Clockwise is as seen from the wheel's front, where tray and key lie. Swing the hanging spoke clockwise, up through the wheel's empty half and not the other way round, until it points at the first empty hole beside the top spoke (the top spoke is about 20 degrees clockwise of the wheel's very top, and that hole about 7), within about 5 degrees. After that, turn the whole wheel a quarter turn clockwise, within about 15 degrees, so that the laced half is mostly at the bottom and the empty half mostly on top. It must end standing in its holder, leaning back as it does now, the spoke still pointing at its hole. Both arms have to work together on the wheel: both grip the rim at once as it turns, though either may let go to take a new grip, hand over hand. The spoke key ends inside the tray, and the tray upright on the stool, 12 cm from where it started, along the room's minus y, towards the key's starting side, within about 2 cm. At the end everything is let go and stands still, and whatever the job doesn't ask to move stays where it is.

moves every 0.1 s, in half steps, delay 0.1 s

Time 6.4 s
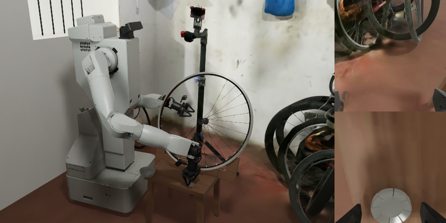C520 R532743615492599506561500579057e435650604 L546683742589533468465502406089e394676791

R500514504e510490496
R498510502e510486492
R502504500
R506502500
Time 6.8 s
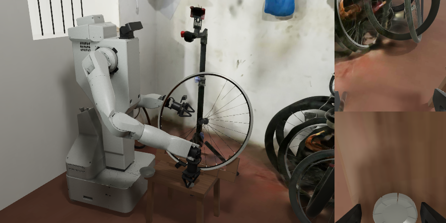C520 R532745614492600505561501580057e436649603 L546683742589533468465502406089e394676791

R502508500
R500510502e510488496
R500506504500498500495e510488494
R502504504500500500495
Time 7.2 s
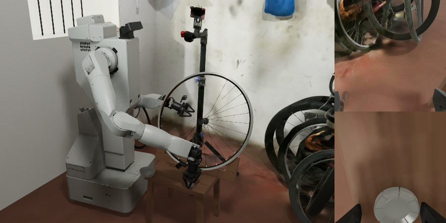C520 R532745613492600505561501579057e437648603 L546683742589533468465502406089e394676791

R498504502500500500492
R496504502500500500492
R496502504502500500492
R496504506502500500492
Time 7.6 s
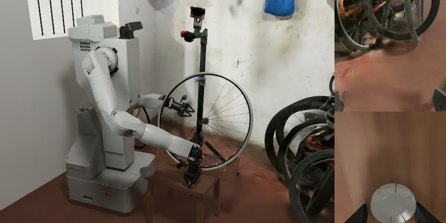C520 R533745613493600505561501579044e438647602 L546683742589533468465502406089e394676791

R498504504500498500492
R498502504500498500492
R500500502502500500495
R500502500500500500495
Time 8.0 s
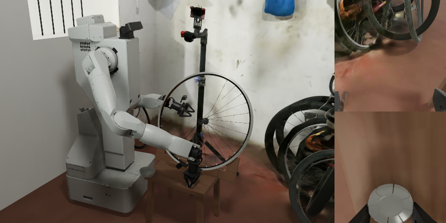C520 R533745613493600505561501579040e438647602 L546683742589533468465502406089e394676791

R500500502500500500506
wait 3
R492484502
R486464507
R473438515
